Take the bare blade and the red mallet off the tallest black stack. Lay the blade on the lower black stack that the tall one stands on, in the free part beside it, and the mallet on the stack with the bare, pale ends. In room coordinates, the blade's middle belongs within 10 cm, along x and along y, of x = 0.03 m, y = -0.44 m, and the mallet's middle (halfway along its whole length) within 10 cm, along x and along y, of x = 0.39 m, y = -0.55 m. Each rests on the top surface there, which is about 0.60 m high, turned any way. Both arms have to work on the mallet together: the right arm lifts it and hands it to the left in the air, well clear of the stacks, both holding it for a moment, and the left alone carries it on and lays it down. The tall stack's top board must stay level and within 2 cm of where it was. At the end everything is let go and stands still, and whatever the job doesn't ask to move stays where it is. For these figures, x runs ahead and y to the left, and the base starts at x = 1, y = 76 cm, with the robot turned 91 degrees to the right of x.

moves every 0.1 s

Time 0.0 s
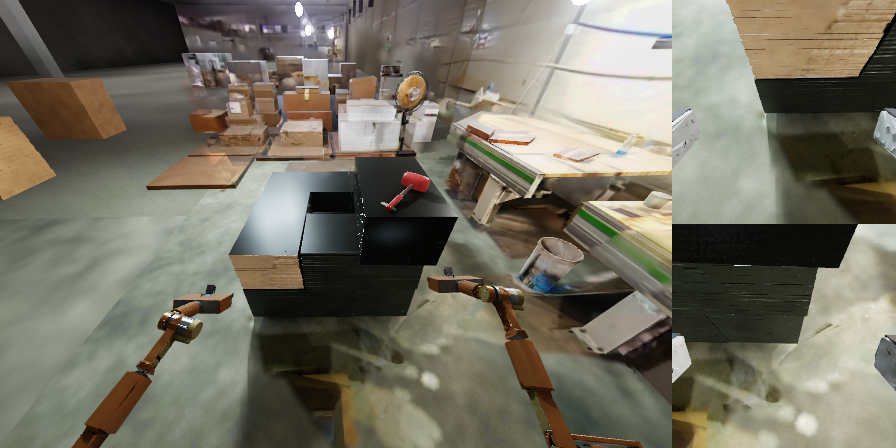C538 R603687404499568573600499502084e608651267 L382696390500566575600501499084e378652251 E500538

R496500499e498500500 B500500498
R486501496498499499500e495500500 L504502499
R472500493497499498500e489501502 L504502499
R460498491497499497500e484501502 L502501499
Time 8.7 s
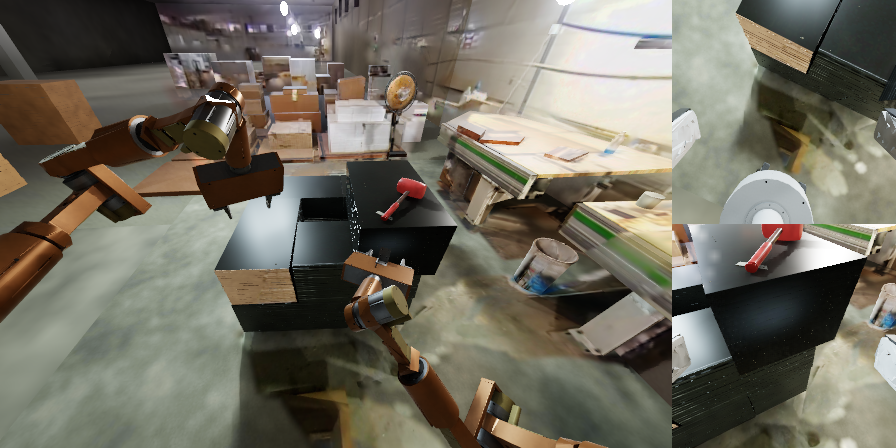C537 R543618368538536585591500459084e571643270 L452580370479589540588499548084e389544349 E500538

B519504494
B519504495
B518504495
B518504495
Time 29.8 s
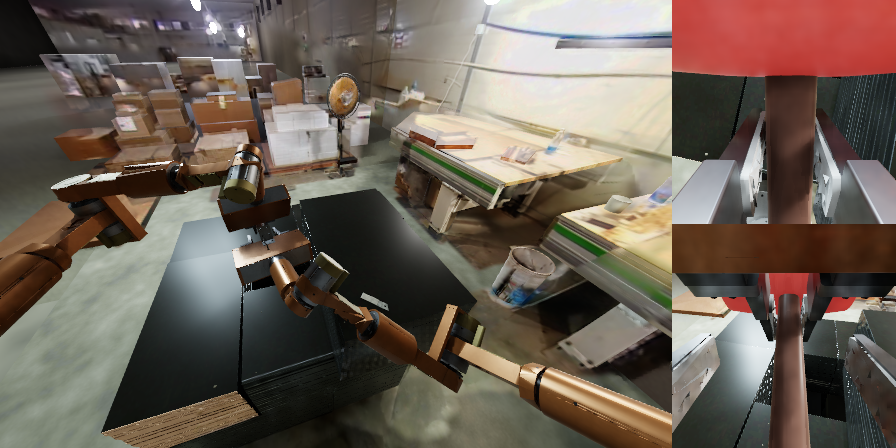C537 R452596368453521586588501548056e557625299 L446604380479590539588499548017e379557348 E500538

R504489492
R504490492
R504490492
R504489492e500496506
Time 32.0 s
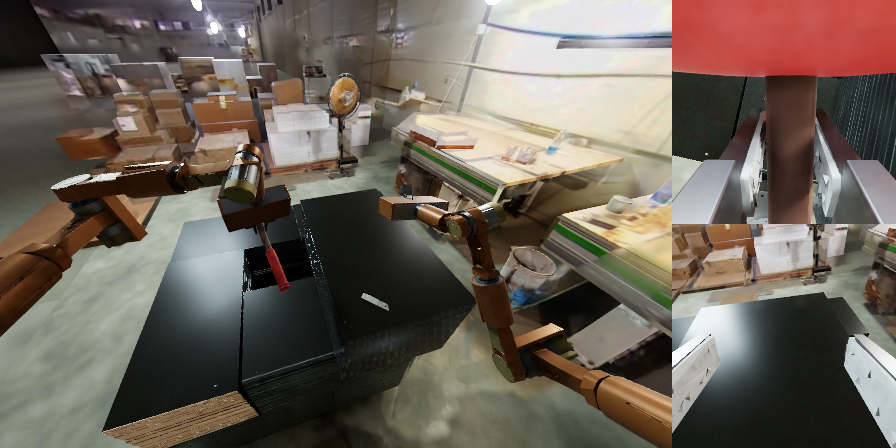C537 R552591406482532593598508516056e601634302 L444603378479590539588499548017e377556346 E500538

R647479514505513496500e572501489
R622475502506511495500e562498488
R592477496505509495500e547496489
R553485495503505497500e528497493
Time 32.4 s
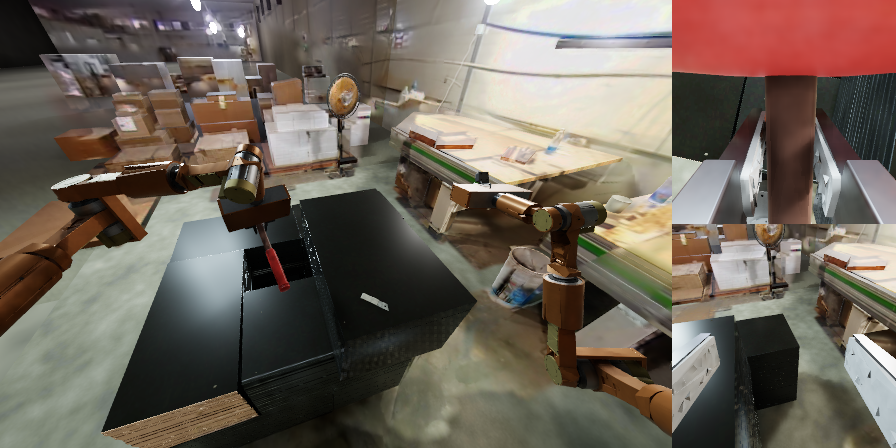C537 R602582409499525597600501501056e627634300 L446604380479590539588499548017e379557348 E500538

R519494498e511499497
R504499500
hold
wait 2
L499504501e498502499
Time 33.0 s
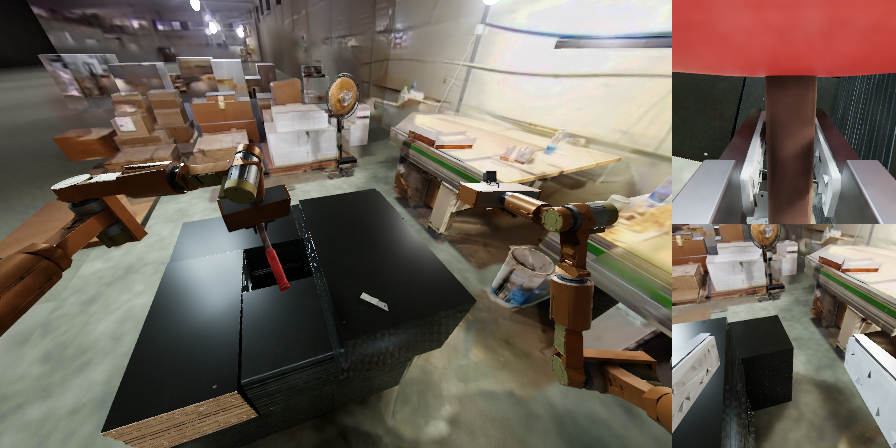C537 R604582409499525597600501500056e629634299 L446604380479590539588499548017e379558348 E500538

L496515505498500498490e493507498
L492529511496500497490e485514496
L486543516494499496490e480520493
L480555519493499495490e474525490
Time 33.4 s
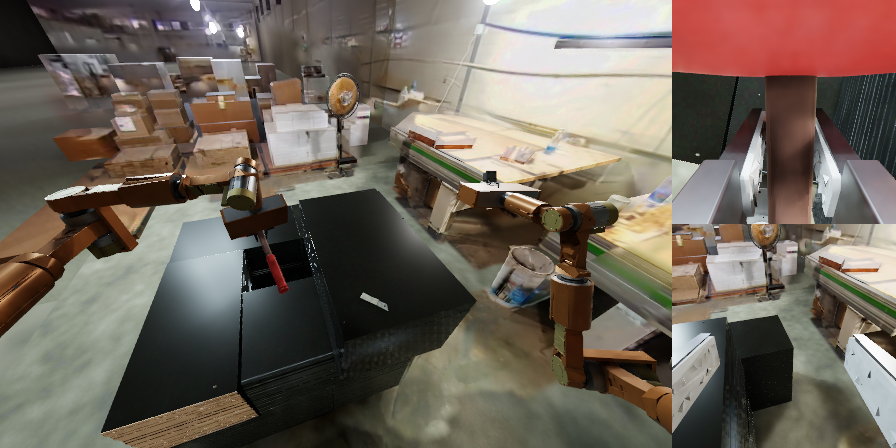C537 R604582409499525597600501500056e629634299 L442618386485593533588497548017e372564346 E500538

L471565522494499495490e468528486
L462573523494499495490e464530482
L452579521495499495490e461530478
L442583518497500496490e459529474
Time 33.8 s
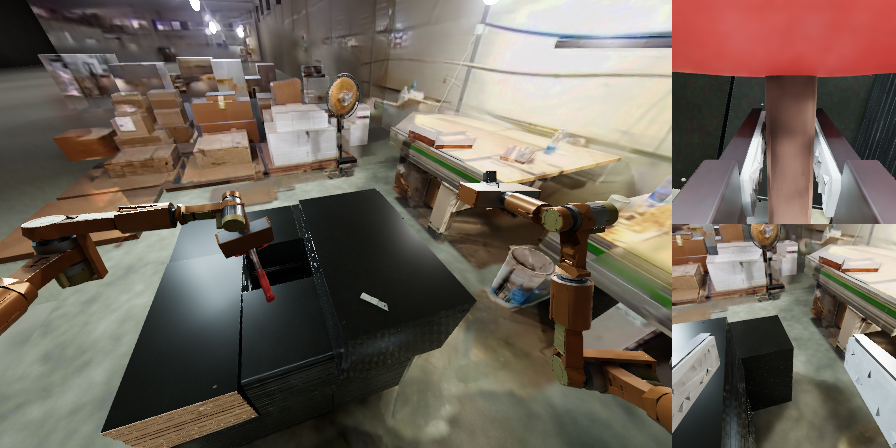C537 R604582409499525597600501500056e629634299 L425650396492596526587494548017e357576338 E500538

L431584514498500497490e459527471
L422581508499500499490e460523468
L416576501500501501490e462520467
L413569494501503502490e463516466
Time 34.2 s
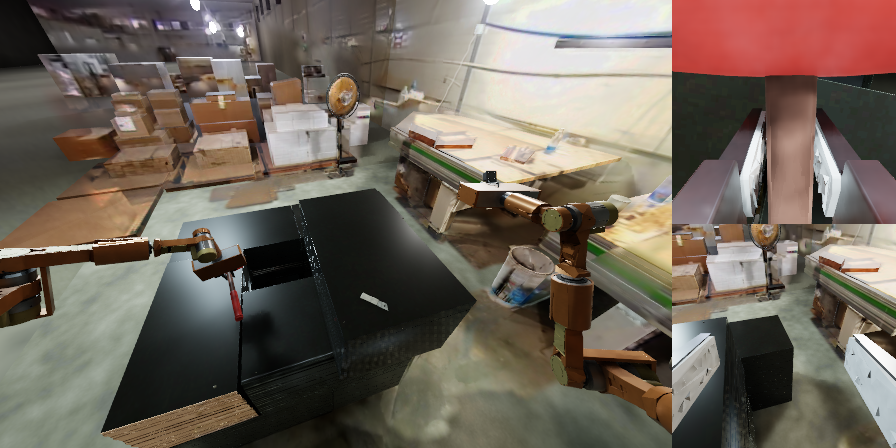C537 R604582409499525597600501501056e629634299 L392683400493596526588494546017e340585325 E500538

L414560489502504503490e466511467
L417551485502503504490e471507470
L426541483501503504490e476505474
L438529484501504504490e481503478
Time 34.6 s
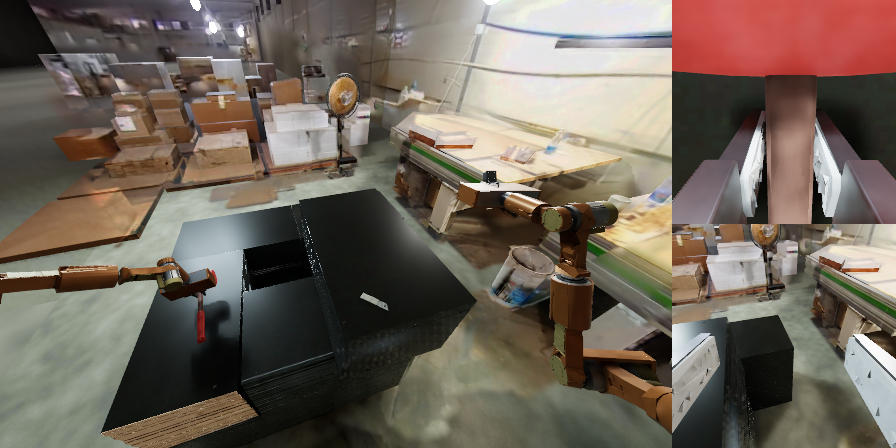C537 R604582409499525597600501501056e629634299 L359703394490595529591497541017e329589313 E500538

L455520486501503503490e486501484
L474511491e492500491
L491504497e497500497
hold
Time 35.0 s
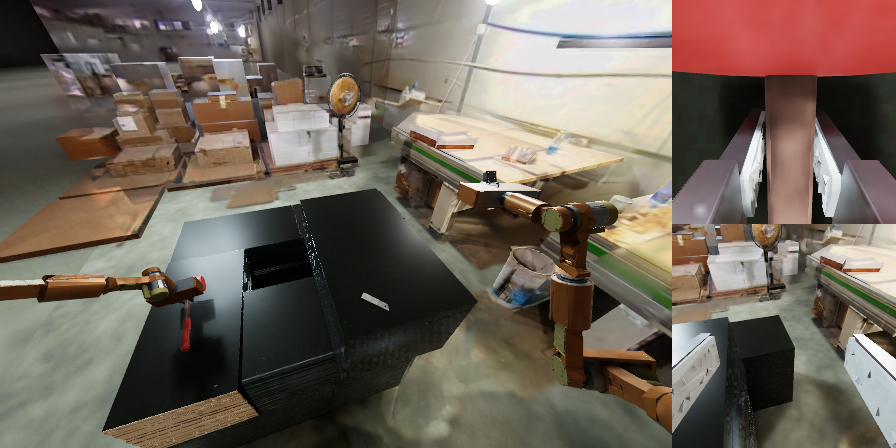C537 R602581407499525597600501501056e627633297 L347707389488595530592499539017e324588307 E500538

hold
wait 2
L500504500
L500507500500501500490
L500508500
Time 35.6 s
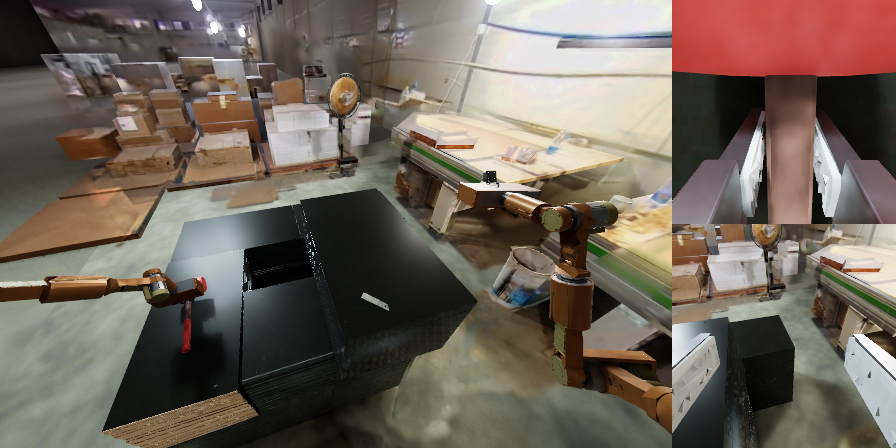C537 R602581407499525597600501501056e627633297 L347709389489595530592499538017e324589307 E500538

L500506500
L500505500
L501506500
L501506500
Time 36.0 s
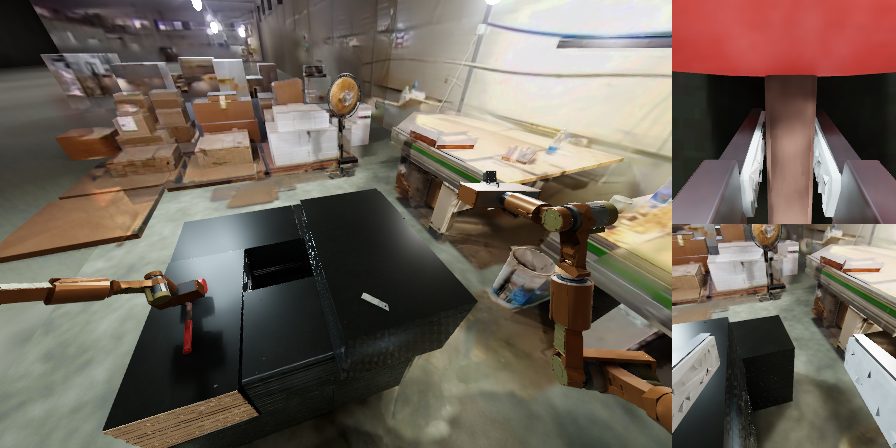C537 R602581407499525597600501501056e627633297 L347711389489595530592499538017e325590308 E500538

L500505500
L500504501
L500504500
L500504500
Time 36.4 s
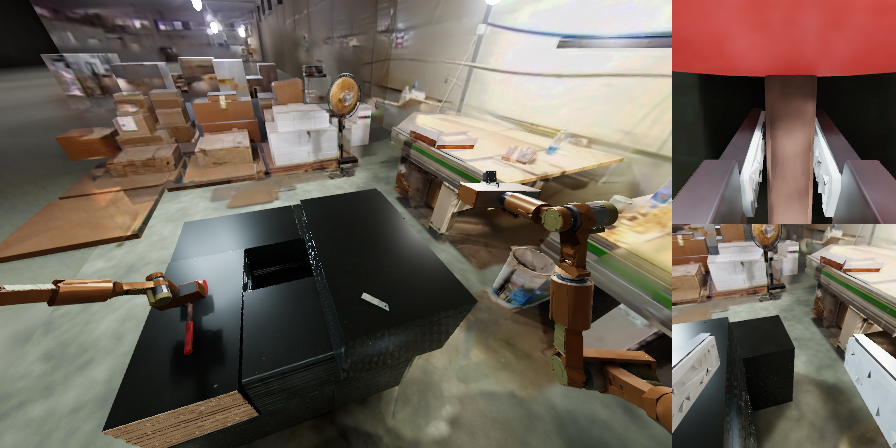C537 R602581407499525597600501501056e627633297 L347713389489595530592499538017e326592308 E500538

L500504500
L500504500
L500504500
L500504500
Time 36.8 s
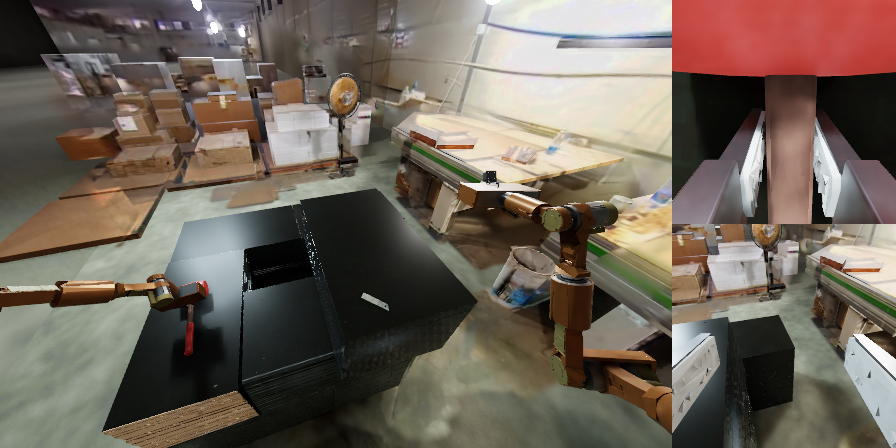C537 R602581407499525597600501501056e627633297 L347715389489595530592499538017e327593308 E500538

L500504500
L500504500
L501504500
L500503500
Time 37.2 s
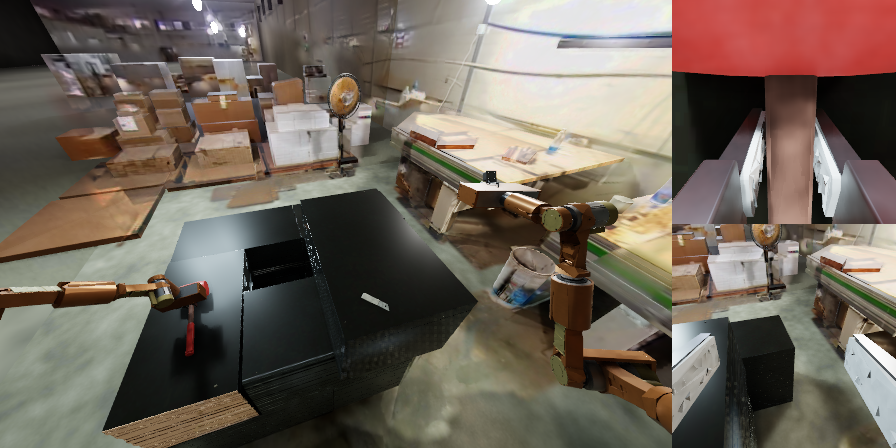C537 R602581407499525597600501501056e627633297 L347716389489595530592499538017e328593308 E500538

hold
hold
hold
L500500501500500501539
L500500501500500501539
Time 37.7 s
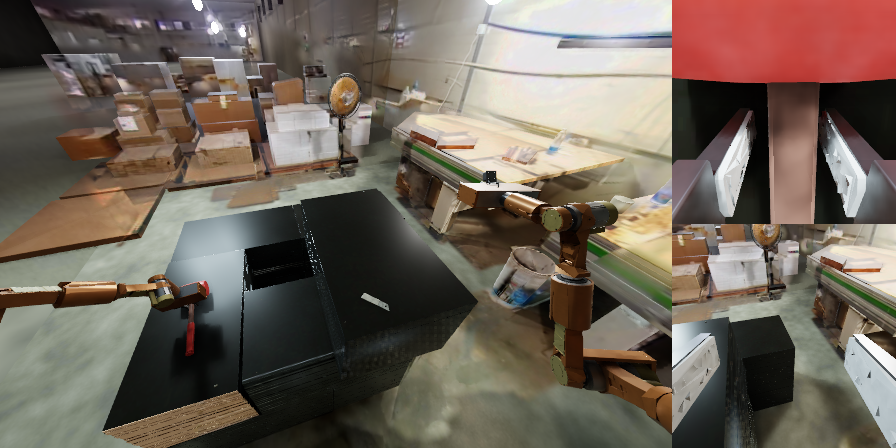C537 R602581407499525597600501501056e627633297 L347716390488594531592499538041e328594308 E500538

L500500500500500500527
hold
hold
hold
hold
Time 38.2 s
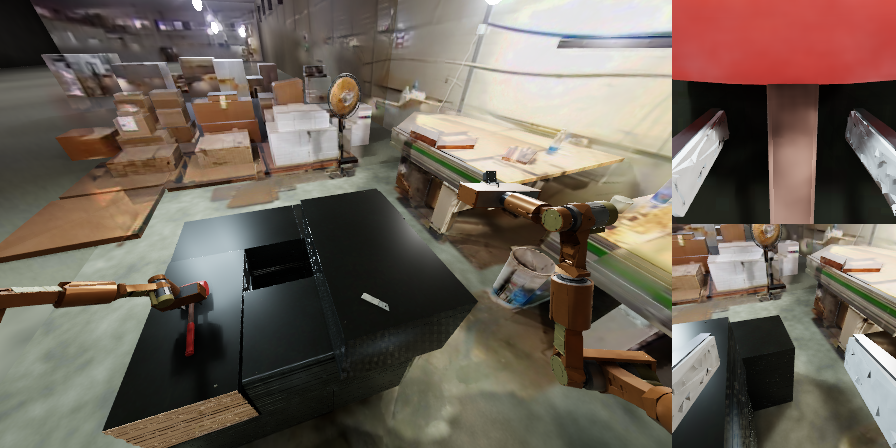C537 R602581407499525597600501501056e627633297 L347716390488594531592499538056e328593308 E500538

L501494498500500500528
L501489497500500500528
L502487496500500500509
L502487496
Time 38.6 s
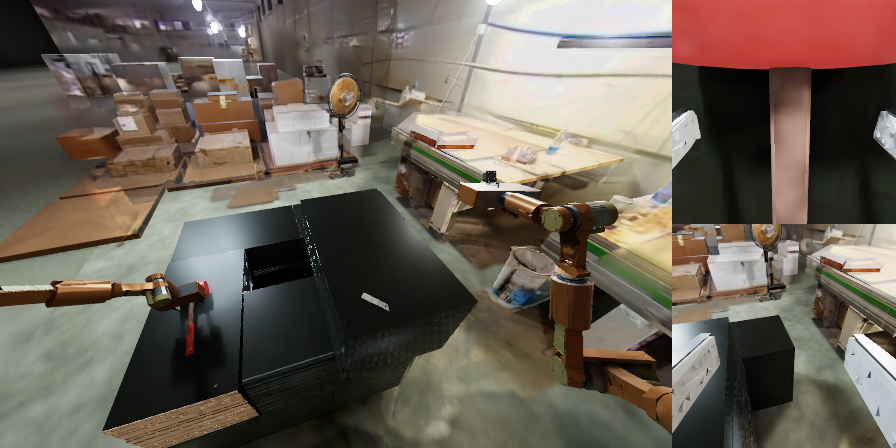C537 R602581407499525597600501501056e627633297 L348712388488594531593499538084e325591307 E500538

L501487497
L501487496
L501487496
L501487497
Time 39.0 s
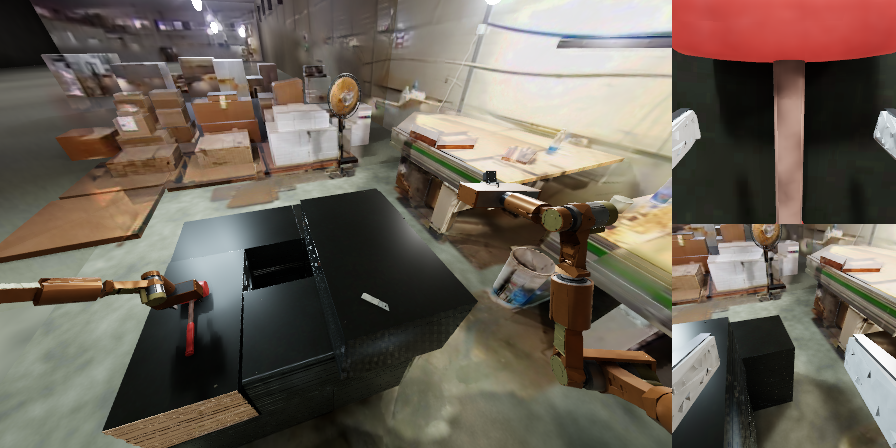C537 R602581407499525597600501501056e627633297 L348706386488594531593499538084e322587306 E500538

L502486497
L502486496
L502487496
L502488497
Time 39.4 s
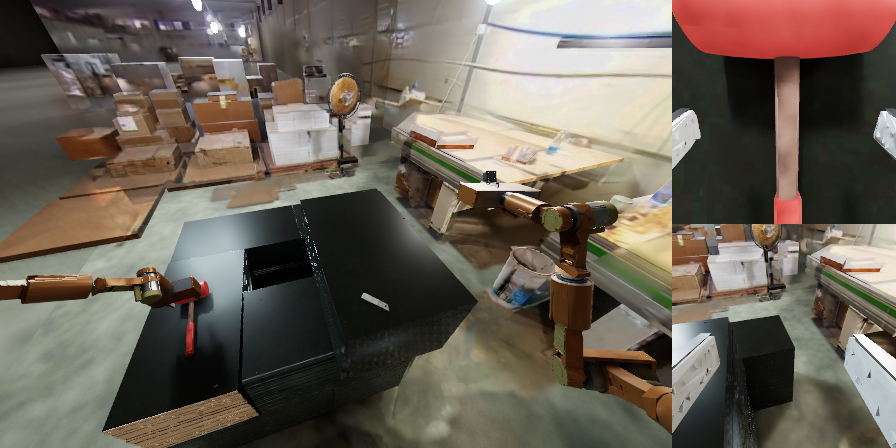C537 R602581407499525597600501501056e627633297 L349700384488594531593499538084e319584304 E500538

L502487497
L501487496
L501487496
L502487496
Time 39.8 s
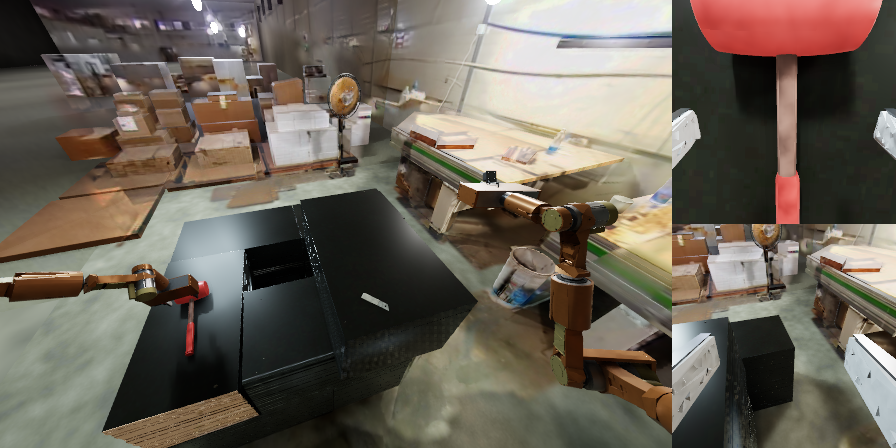C537 R602581407499525597600501501056e627633297 L350695383488594531593499538084e317581303 E500538

L501493498
hold
hold
hold
L509498505500499499500e504501505
